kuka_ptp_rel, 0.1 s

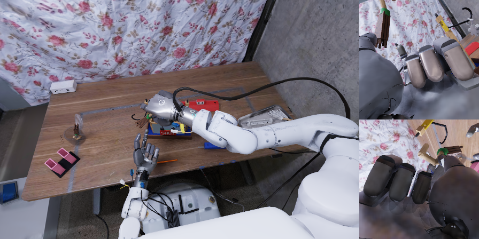R joints 6 -60 -82 -154 -49 -38 30, 450 71 332, 48 26 -84, -71 -44 -55, 7, tips -40 -147 232, -41 -164 235, -20 -140 138, -1 -141 133, 16 -150 128. L joints 93 8 11 -121 -72 1 -8, 430 115 234, 45 -35 82, 63 -53 -57, 41, tips -88 137 214, -87 191 219, -43 153 124, -25 150 119, -9 162 112. Camera 41 38 878, 56 -10 -83, -18 -98 0

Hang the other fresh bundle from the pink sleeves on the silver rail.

R: PTP_REL {A1 1.76, A2 -0.45, A3 0.54, A4 0.46, A5 1.12, A6 2.73, A7 0.64}
R: GRIP(0.0)
L: PTP_REL {A1 0.04, A2 1.91, A3 -2.30, A4 0.12, A5 -0.04, A6 0.44, A7 -0.84}
L: GRIP(42.9)
